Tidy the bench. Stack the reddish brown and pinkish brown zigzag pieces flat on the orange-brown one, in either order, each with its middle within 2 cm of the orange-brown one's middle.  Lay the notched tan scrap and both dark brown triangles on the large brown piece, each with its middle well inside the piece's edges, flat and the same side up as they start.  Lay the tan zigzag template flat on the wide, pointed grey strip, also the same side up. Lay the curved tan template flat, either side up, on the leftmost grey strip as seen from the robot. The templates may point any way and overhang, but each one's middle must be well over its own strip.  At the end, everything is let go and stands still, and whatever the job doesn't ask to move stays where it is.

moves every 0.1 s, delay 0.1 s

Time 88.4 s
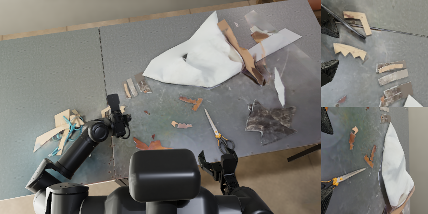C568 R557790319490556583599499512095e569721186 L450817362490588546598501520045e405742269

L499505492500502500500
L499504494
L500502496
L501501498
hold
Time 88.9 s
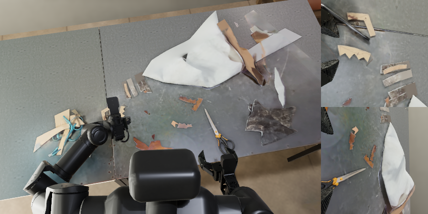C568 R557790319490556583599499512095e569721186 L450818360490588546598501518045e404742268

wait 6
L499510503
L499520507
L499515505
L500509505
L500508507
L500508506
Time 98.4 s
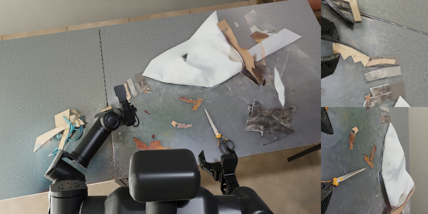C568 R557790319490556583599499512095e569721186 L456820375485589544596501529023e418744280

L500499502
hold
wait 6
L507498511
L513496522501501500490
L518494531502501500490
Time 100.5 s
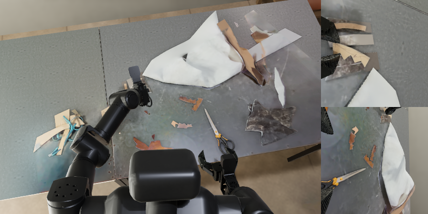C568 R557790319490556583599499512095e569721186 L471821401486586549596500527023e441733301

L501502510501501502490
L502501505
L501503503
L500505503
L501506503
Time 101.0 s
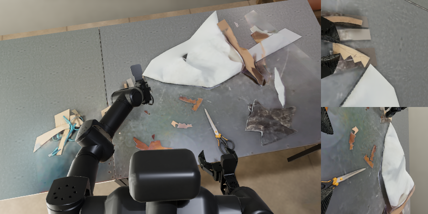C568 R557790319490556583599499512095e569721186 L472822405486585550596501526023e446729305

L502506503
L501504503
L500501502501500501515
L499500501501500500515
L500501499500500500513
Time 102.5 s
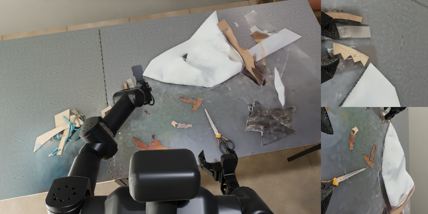C568 R557790319490556583599499512095e569721186 L473824406485585551597501526036e449727306

hold
hold
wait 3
L501492496498498500500
L502484493497496499500
L508481482494491497500
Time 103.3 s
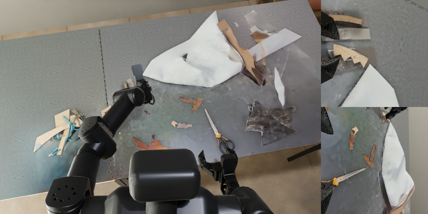C568 R557790319490556583599499512095e569721186 L473822405484586549596502528036e448727306

L510484471492487496500
L514488466491487495500
L512493465491487495500
L508498477495492496500
L510500476495492496500
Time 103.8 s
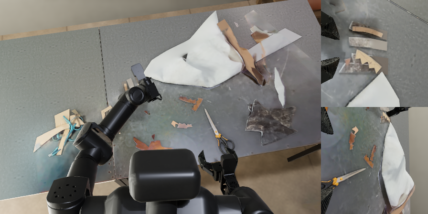C568 R557790319490556583599499512095e569721186 L477814392480592534588502548036e443732302

L509500470493489496500e495507493
L510501476494492496500e494503497
L505502481496494498500
L504502483497493497500
L506504481496493497500
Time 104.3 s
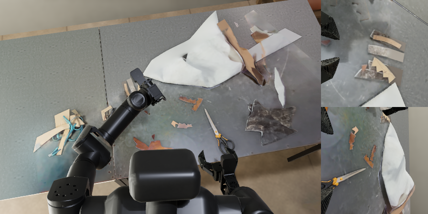C568 R557790319490556583599499512095e569721186 L480814381482596523580501560036e442735299

L504504483496495498500
L505502489498497498500e493499501
L505504491498497498500e491497504
L499504495499498500500
L501504495499498499500
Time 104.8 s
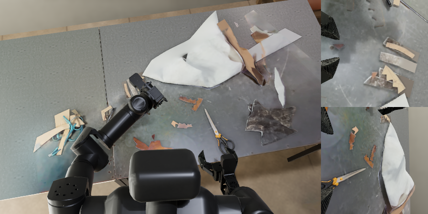C568 R557790319490556583599499512095e569721186 L482815374484597516575501567036e440736298

L501505494499497499500
L502506492498497499500
L503505493e494496504
L502503495e493495505
L497500501
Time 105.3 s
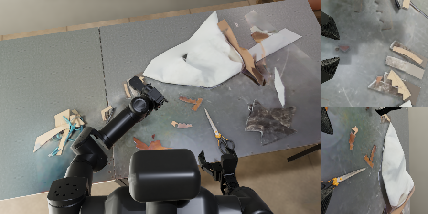C568 R557790319490556583599499512095e569721186 L483818371485598513572501570036e439736298

hold
hold
hold
L500511502500499499500
L499521503
L498517500
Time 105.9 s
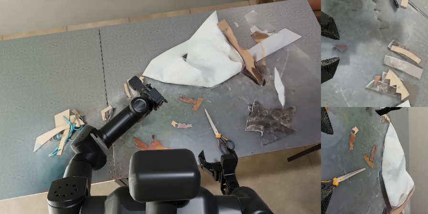C568 R557790319490556583599499512095e569721186 L483820373485598514572500570036e439735299

L499511499499499501500
L500511501
L499510501e500494506
L498506500e497494506
L496501503501500501464
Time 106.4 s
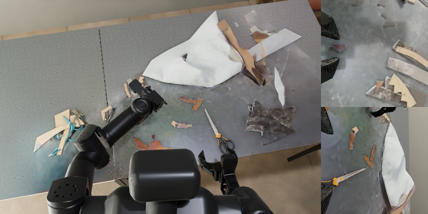C568 R557790319490556583599499512095e569721186 L483826372485598513571501571036e442734300

L498501501501500500464
L499501500500500500472
L498502498500500500487
L498502498499500500487
L499502498499500500487
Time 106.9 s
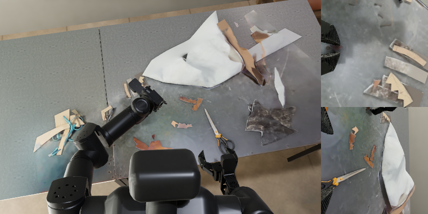C568 R557790319490556583599499512095e569721186 L482826373485598514571500571014e441734301

L499496498
L499491498
L501484499
L503481498
L503487498
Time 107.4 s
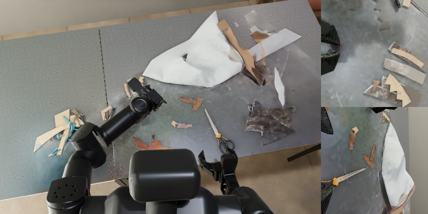C568 R557790319490556583599499512095e569721186 L482822372484598513571502571014e439734301

L502495499e494496504
Le496495504
L499497504
L501497503
L501498502
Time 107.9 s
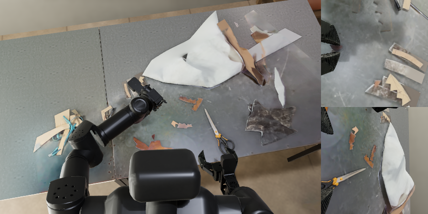C568 R557790319490556583599499512095e569721186 L482820372485598513571502571014e436733301

L501499501
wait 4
L503498489500505500490
L506496477500511500490
L508498466500515500490
L508500462500516500490
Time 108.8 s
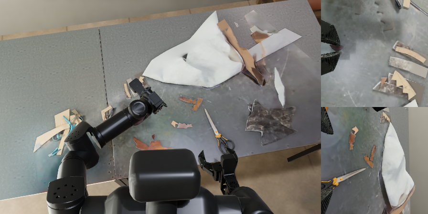C568 R557790319490556583599499512095e569721186 L484818367487598515577501564014e432733300

L505501473500511500490
L505502473499511501490e484497498
L507501468500514501490e482496498
L505500477500511500490
L505502476500511500490
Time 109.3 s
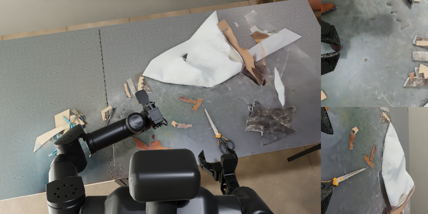C568 R557790319490556583599499512095e569721186 L487818352490598518589501545014e423734296

L506503469500514500490
L506504473499511500490
L505505475499510500490
L506504474500512500490e491496500
L506505473500511500490e492495501
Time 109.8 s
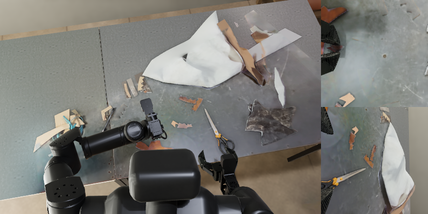C568 R557790319490556583599499512095e569721186 L490819341494598520596501526014e418734294

L503505481500509501490
L503505486500508500490
L503505486500507500490
L502504489500505500490
L502504490500505500490
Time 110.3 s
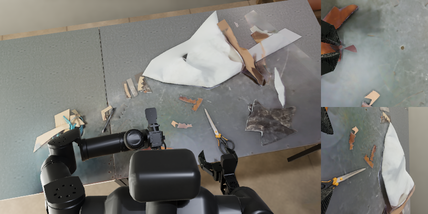C568 R557790319490556583599499512095e569721186 L492821332497598520599501512014e416733294

L501506492500504500490
L501507493e501496504
L500508493499502501490e501496505
L500506496500503501490
L501504498
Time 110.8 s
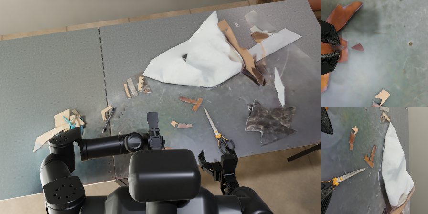C568 R557790319490556583599499512095e569721186 L493824329498598520600501507014e415732295

L500502499500501500515
L500501500500500500515
L500501500500500500513
L500501500500500500506
hold
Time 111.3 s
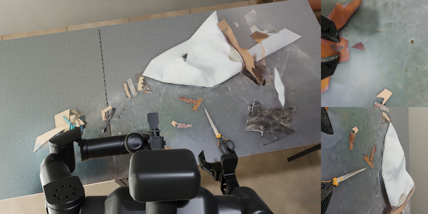C568 R557790319490556583599499512095e569721186 L493825329498598520600501506027e416732295

hold
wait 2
L500490501
L500480502500501500500
L497473515501503500510
L494471527501504500510
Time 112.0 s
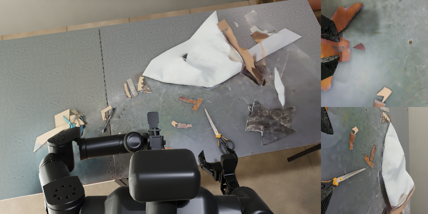C568 R557790319490556583599499512095e569721186 L493821329498598520600501504028e415731296

L494483525501502500508
L497495517
L497504507500501500500
L499504507e501492507
L498504507e502492508
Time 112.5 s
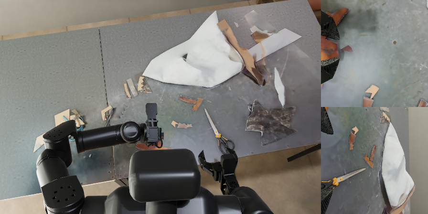C568 R557790319490556583599499512095e569721186 L491817336499598520600501501037e413727299

L498503508
L499501505
hold
hold
hold
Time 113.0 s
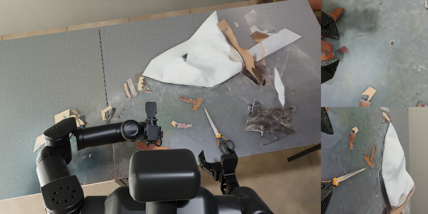C568 R557790319490556583599499512095e569721186 L490818338499598520600501501037e414725301

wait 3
L500511502
L500521504
L498518502
L498513499500499501500
L500512501
L500511499
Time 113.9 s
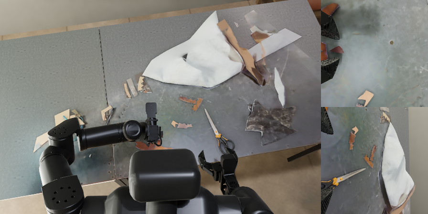C568 R557790319490556583599499512095e569721186 L490824340499598521600501501037e416726301

L499508499
L500504499499500500463
L500502499499500500463
L500501499500499500472
L499502498500500500486
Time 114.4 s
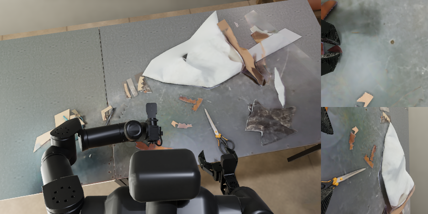C568 R557790319490556583599499512095e569721186 L491826341499598521600501501015e418727301

L499502497500500500486
L499502497499500500486
L499497498
L499491498
L500484498
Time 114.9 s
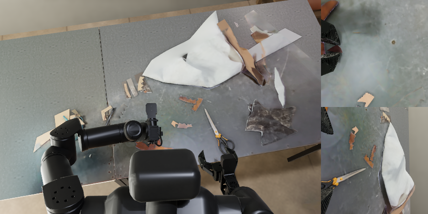C568 R557790319490556583599499512095e569721186 L490826339498598520600501502015e417727301

L503479500
L503485502
L501492504
L499496504
L500497504
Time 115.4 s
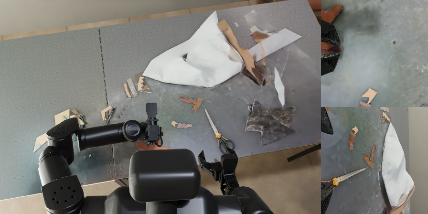C568 R557790319490556583599499512095e569721186 L491821338498598519600501501015e416726301

L500497504
L500497504
L500498503
L500499502
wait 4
L504498489
L508496478501501500490
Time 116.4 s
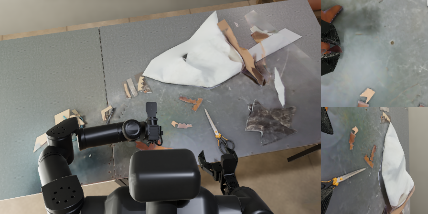C568 R557790319490556583599499512095e569721186 L491820339498598520600501502015e415726301

L513499465
L512503464499502499490
L510504468498502499490
L508506475
L507508480499502500490
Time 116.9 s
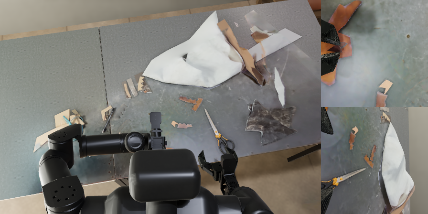C568 R557790319490556583599499512095e569721186 L495819327499598521600501500015e415729298

L506508482
L505507485
L504506488e504499503
L503506490e504498504
L502506495
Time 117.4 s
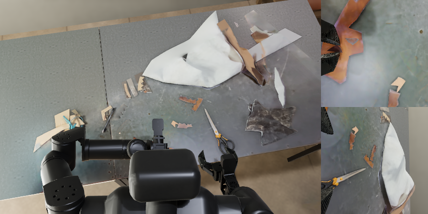C568 R557790319490556583599499512095e569721186 L497822321499598521600501499015e417731296

L503507496
L502508496
L501507495
L501504496499501500516
L501502497499501500516e502496505
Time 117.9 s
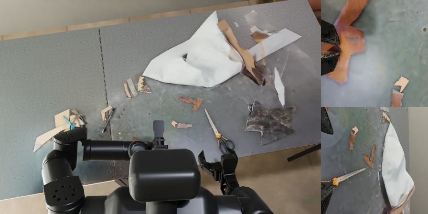C568 R557790319490556583599499512095e569721186 L498825320500598521600501499015e418731297

L501502497500501500513e502496505
L500501500501500500506
L502500498
L501500497
hold
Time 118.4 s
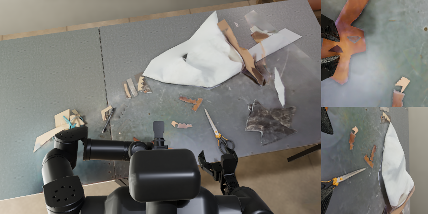C568 R557790319490556583599499512095e569721186 L498825320500598521600501498029e418731298

hold
hold
hold
hold
R496502513497494500460 L497492501
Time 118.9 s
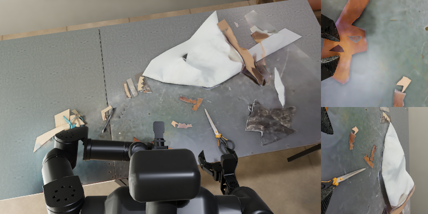C568 R557790319490556583599499512095e570722187 L498825319500598521600501498029e417730298

R492505526494489499460 L494484501
R493499540496486497460e546534547 L485479504501500500540
R492499543496485498475e548532556 L477478505502500500540
R497500532498488497491 L480484505501500500533
R497500531498490497500 L478486505501500500515
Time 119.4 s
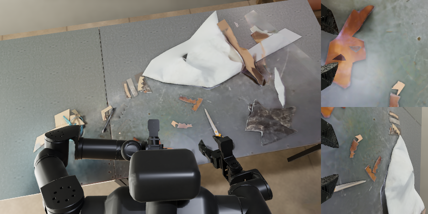C568 R553794330476564573595500531052e584733203 L492817319500598521600501498061e410726297

R493506529496488497500 L472484506502500500505
R493502532497488498500 L470486506
R495503532497489497500 L470487506502499500500e474480495
R494505532496488496500 L467487506e472478492
R493504530496489497500 L467489506502500501500
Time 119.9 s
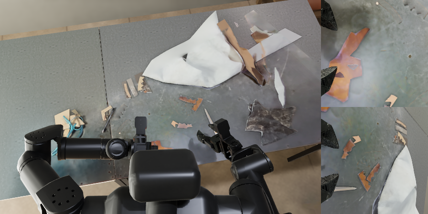C568 R549797343466571561587500549051e594740225 L479811321500597524600500499070e398719294

R494504531497489497500 L467490505
R493507532496487496500 L466491505502500500500
R496506529497488496500 L467492506
R497504531498489495500 L467492505502499500500
R495508531497488495500 L465492505
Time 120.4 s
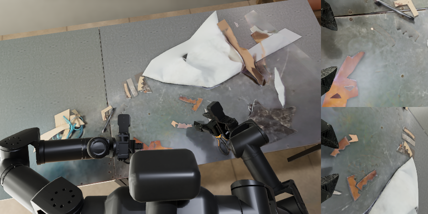C568 R545802355458577547575500566051e600739250 L463806324500596526600500499070e386709287

R495506530497489495500 L466493504502500501500
R496506532497489495500 L467494505
R493508533497487495500 L465494505502500500500
R495506530498489495500 L468495506
R493506531498489495500 L472496504
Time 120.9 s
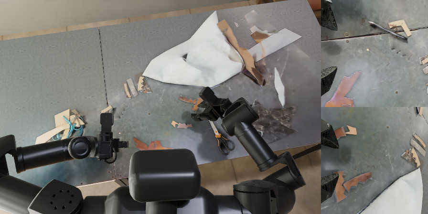C568 R542807368456584532559500580051e599735273 L446803326500596529600500499070e377701277

R491510533497487494500 L475497504501499501500
R492507528498490495500 L479497505
R493505525499491496500 L489498503
R494507521499491496500 L496499502
R494508519499492496500 L498500502
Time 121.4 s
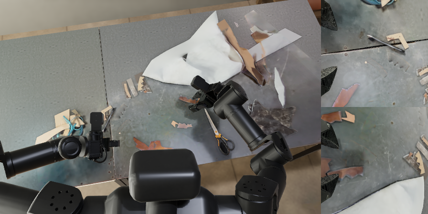C568 R539812380458588521543499590051e590730290 L438802326499595530600501500070e373697272

R493505517499493497500 L499500501
R496503511499496498500 L498500501
R496503509500497498500
R496504507500497499500
R496505506499497499500
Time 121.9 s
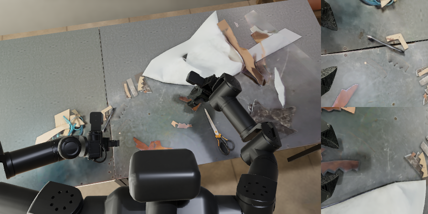C568 R537815386460590516535499594051e582726299 L438802327499595530600501500070e373697272

R497504506499497499500
R496504506500497498500
R496504506500497498500
R496503504
R498501502
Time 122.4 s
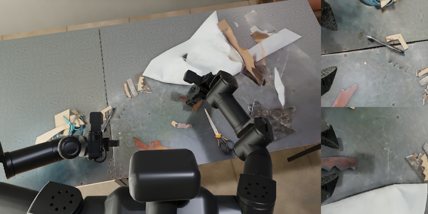C568 R536818389462591513530499595051e576725303 L438802327499595530600501500070e373697272

hold
hold
hold
R498506502
R496511503500501500500
R495513503
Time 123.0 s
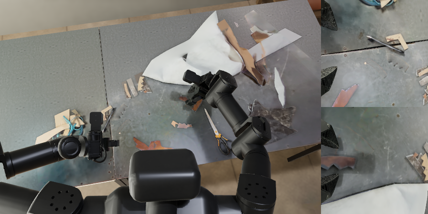C568 R536819390462592513530499595051e574724304 L438802327499595530600501500070e373697272

R495509502
R496506502
R497506502
R497507502
R498505501
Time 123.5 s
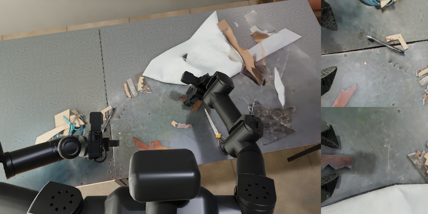C568 R534824390462591513531499595051e567724306 L438802327499595530600501500070e373697272

R498503501
R498503502
R498503501
R498502501
R499501501500501500460
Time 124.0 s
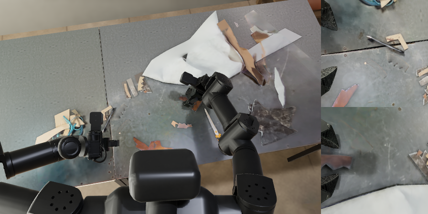C568 R533825391462592513531499595051e563723308 L438802327499595530600501500070e373697272

R500501501500501500460
R499500500500500500460
R499502498500500500472
R499502498500500500472
R502502498499500500472
